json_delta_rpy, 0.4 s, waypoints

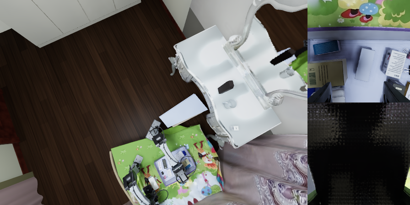R 224 -306 178, -2 0 -100, -55 -84 1, 73. L 371 -20 198, 36 -21 -91, -55 -84 -2, 55. Camera 1 203 1585, -8 16 -98, 89 45 0

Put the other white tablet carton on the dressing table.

{"right": {"position": {"x": 0.2, "y": -0.1, "z": -0.2}, "grip": 0.71}, "left": {"position": {"x": -37.8, "y": -84.0, "z": -67.1}, "rotation": {"roll": 1.9, "pitch": 4.8, "yaw": -9.0}}}
